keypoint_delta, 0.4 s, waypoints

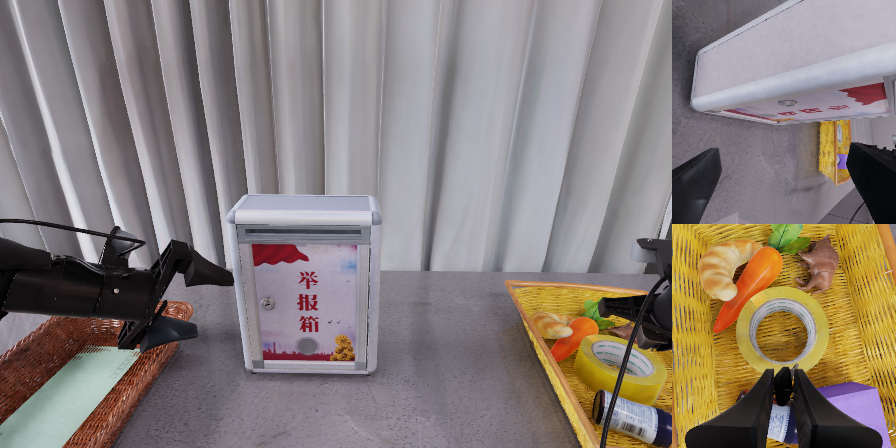R 429 333 399, 18 87 46, 94 -2 -33, 13. L -169 280 404, 71 49 51, 56 -83 1, 92. Camera 461, 0 38 92, 100 0 0

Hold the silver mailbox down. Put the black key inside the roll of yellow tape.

R502511505496503492486506496 L500500500502496500497504500
